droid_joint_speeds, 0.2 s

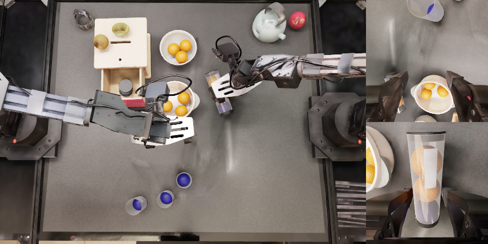R joints -18 5 37 15 32 37, 84 -106 49, -5 31 -95, 38 -87 -30, 41. L joints -10 7 9 7 60 -107, -53 28 150, 4 -26 -96, -9 96 -26, 61. Camera -155 9 943, 18 0 -98, 0 -100 0

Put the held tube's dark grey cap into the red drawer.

[0.30, -0.37, 0.44, -0.21, -0.47, -0.21, 1.00, 0.00, 0.00, 0.00, 0.00, 0.00, 0.00, 0.03]
